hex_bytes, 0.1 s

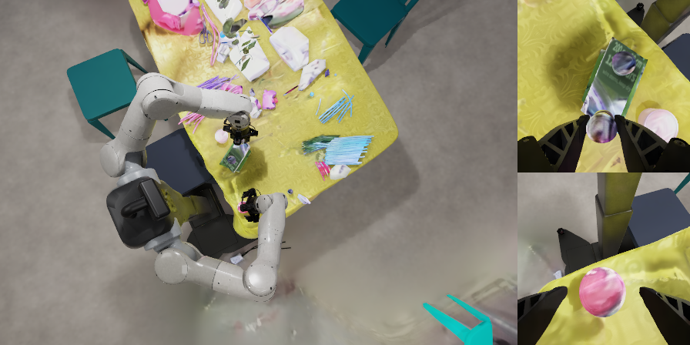R -49 1353 -14, -49 87 -8, -17 0 99, 81. L -67 1281 284, -5 97 -26, -99 -1 17, 28. Camera 1429, 1 99 11, 100 -1 0

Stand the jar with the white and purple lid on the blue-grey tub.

8008008008008008000038FD857833800800800CCB
